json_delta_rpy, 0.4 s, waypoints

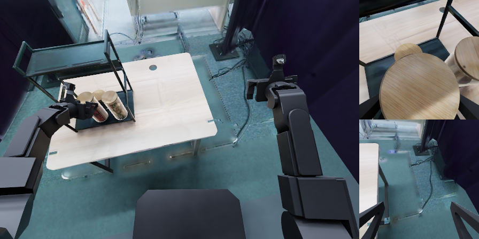R 601 -272 268, 83 -11 -55, -3 -99 15, 99. L 607 426 148, 74 -19 -65, -24 -97 0, 65. Base. Camera 218 25 715, 47 2 -88, -1 -100 -2

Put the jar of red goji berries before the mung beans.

{"right": {"position": {"x": 0.0, "y": 0.0, "z": 0.1}}, "left": {"position": {"x": 0.7, "y": -3.4, "z": -9.9}, "rotation": {"roll": 0.1, "pitch": -0.2, "yaw": -0.2}, "grip": 0.24}, "base": {"forward": 0.0, "left": 0.1, "turn_left": 0.0}}
